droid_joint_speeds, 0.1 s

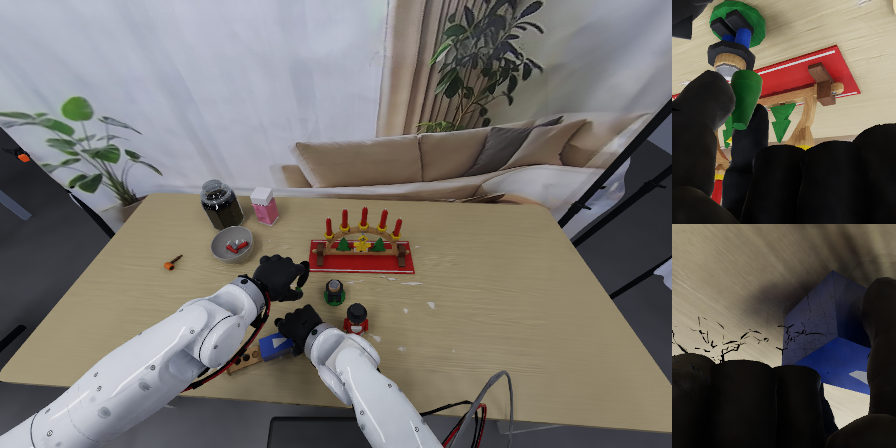R joints -100 -87 54 -96 -100 -11 21, 321 98 19, -17 47 -86, -94 -35 -1, 43, tips 2 -118 208, 14 -167 199, -4 -128 129, 4 -129 100, 23 -132 101. L joints 87 -44 -52 -120 52 19 -17, 393 71 150, -3 -58 -81, 100 -6 1, 10, tips -7 150 190, 2 155 176, -21 138 96, -6 135 87, 11 128 81. Camera 90 -17 708, 67 1 -74, 1 -100 -1

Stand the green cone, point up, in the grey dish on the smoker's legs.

[0.00, 0.00, 0.00, 0.00, 0.00, 0.00, 0.00, 0.71, 0.000, 0.000, 0.000, 0.000, 0.000, 0.000, 0.000, 0.000, 0.000, 0.000, 0.000, 0.000, 0.000, 0.000, 0.000, -0.46, -0.28, 0.20, 0.47, -0.06, -0.62, -0.12, 1.00, 0.000, 0.000, 0.000, 0.000, 0.000, 0.000, 0.000, 0.000, 0.000, 0.000, 0.000, 0.000, 0.000, 0.000, 0.000]
